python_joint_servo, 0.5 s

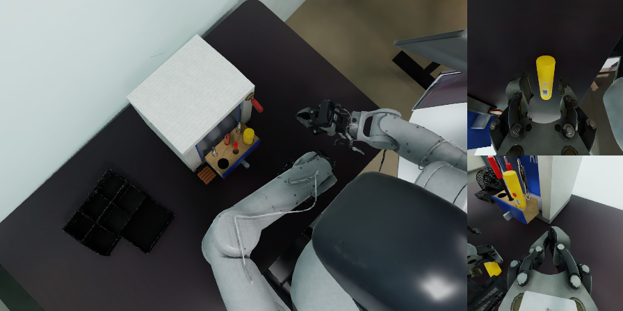R joints -122 -50 100 -117 -59 -20 1, 365 -253 153, 82 51 -27, 53 -85 0, 0. L joints 6 -109 30 -76 9 1 -65, 223 -112 28, 2 8 -100, -99 14 0, 53. Camera 253 126 1334, 14 -13 -98, -70 -71 0
right.servo_j([-2.136, -0.874, 1.745, -2.045, -1.031, -0.357, 0.024])
right.gripper.move(0.000)
left.servo_j([0.098, -1.901, 0.524, -1.320, 0.150, 0.026, -1.140])
left.gripper.move(0.053)

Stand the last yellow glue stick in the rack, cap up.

left.servo_j([0.174, -1.890, 0.504, -1.275, 0.219, 0.006, -1.158])
left.gripper.move(0.054)
